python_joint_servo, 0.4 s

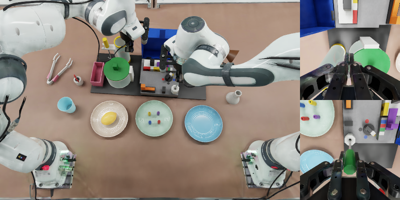R joints 20 3 31 -124 -3 127 -31, 337 -100 211, 0 0 -100, 100 -7 0, 22. L joints -25 19 -17 -104 6 123 51, 494 131 200, 0 0 -100, -100 8 0, 0. Camera -81 26 1034, 34 1 -94, 0 -100 -1
right.servo_j([0.350, 0.049, 0.543, -2.166, -0.047, 2.223, -0.534])
right.gripper.move(0.022)
left.servo_j([-0.437, 0.335, -0.292, -1.811, 0.110, 2.151, 0.896])
left.gripper.move(0.000)

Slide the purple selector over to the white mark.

right.servo_j([0.329, -0.027, 0.538, -2.231, 0.002, 2.223, -0.590])
right.gripper.move(0.000)
left.servo_j([-0.468, 0.372, -0.293, -1.785, 0.143, 2.176, 0.848])
